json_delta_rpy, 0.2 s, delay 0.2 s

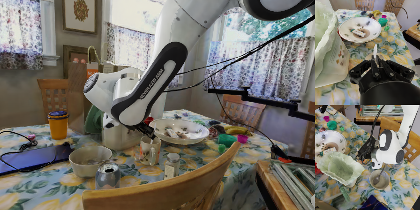R 543 -244 113, -44 -62 -65, -82 58 0, 13. Camera 414 460 408, 15 -96 -22, -98 -18 8

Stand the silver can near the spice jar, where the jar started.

{"arm": {"position": {"x": 10.6, "y": 17.2, "z": 31.9}, "rotation": {"roll": 1.5, "pitch": -1.5, "yaw": -0.5}, "grip": 0.83}}
